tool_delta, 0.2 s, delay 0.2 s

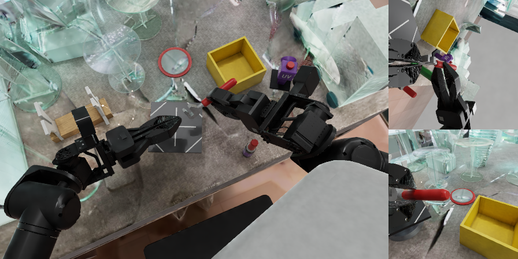R 43 674 290, -63 61 49, 51 79 -34, 18. L -42 681 238, 86 14 49, 49 -48 -73, 0. Camera 836, 0 95 30, 100 0 0

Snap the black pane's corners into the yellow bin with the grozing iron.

R520505500501512440482 L493492505493478521500
